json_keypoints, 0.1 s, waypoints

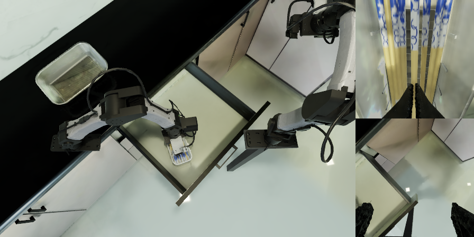R 277 -440 313, 45 2 -90, 0 -100 -2, 94. L 56 0 -146, 0 1 -100, -34 94 1, 5. Camera -242 -26 894, 36 1 -93, -2 -100 -1
{"right": {"points": [223.6, -442.7, 420.1, 276.9, -382.9, 314.1, 277.1, -496.9, 311.3]}, "left": {"points": [56.4, -0.8, -26.4, 52.1, 12.2, -146.3, 60.7, -11.8, -146.5]}}

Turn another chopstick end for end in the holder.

{"right": {"points": [223.5, -442.7, 420.2, 276.8, -382.9, 314.2, 277.0, -496.8, 311.3]}, "left": {"points": [57.8, 0.7, -46.4, 54.6, 13.3, -166.3, 62.3, -9.0, -166.5]}}
